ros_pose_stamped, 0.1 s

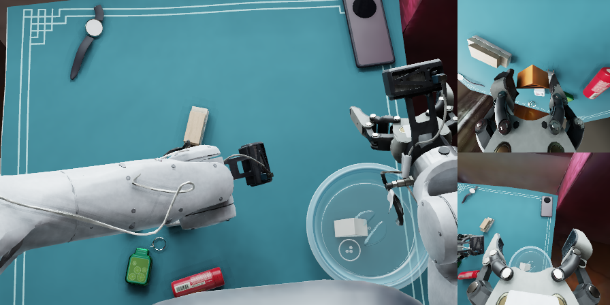R 461 -251 284, 82 10 -56, 14 -99 3, 121. L 393 47 70, 20 5 -98, -96 -19 -21, 64. Camera 185 6 1092, 25 -2 -97, -7 -100 0
right_pose: {position: {x: 0.4610, y: -0.2505, z: 0.2839}, orientation: {x: -0.879, y: -0.071, z: -0.470, w: 0.019}}
right_gripper: {position: 0.1206}
left_pose: {position: {x: 0.3934, y: 0.0467, z: 0.0704}, orientation: {x: -0.768, y: 0.632, z: -0.062, w: 0.086}}
left_gripper: {position: 0.0642}

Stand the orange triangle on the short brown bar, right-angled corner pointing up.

left_pose: {position: {x: 0.4154, y: 0.0474, z: 0.0733}, orientation: {x: -0.796, y: 0.589, z: -0.124, w: 0.070}}
left_gripper: {position: 0.0232}
